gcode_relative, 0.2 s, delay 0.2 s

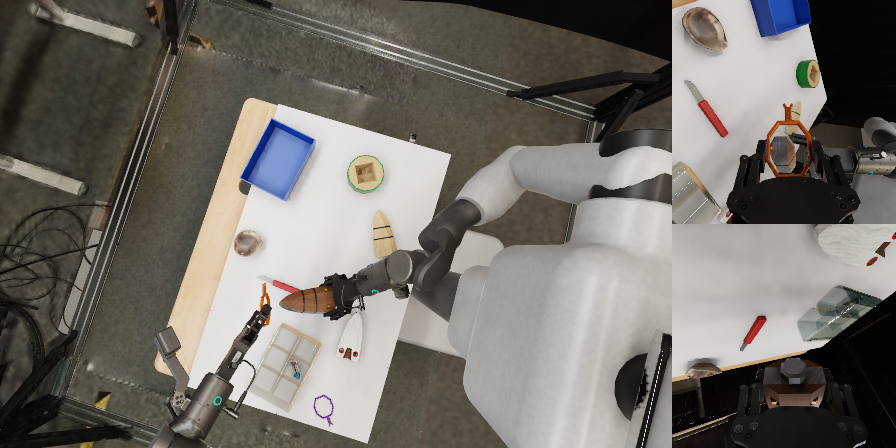R 320 71 144, 50 50 -70, -39 86 34, 59. L 445 116 236, -19 -79 -59, -38 -49 78, 50. Camera 325 -62 927, 2 -6 -100, -97 -25 -1

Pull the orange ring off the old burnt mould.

T1 G91 G1 X2.2 Y-23.9 Z-10.0 A-3.7 B2.2 C2.0 S17.5
T2 G91 G1 X-20.0 Y11.3 Z-13.3 A0.5 B-4.3 C0.7 S7.4
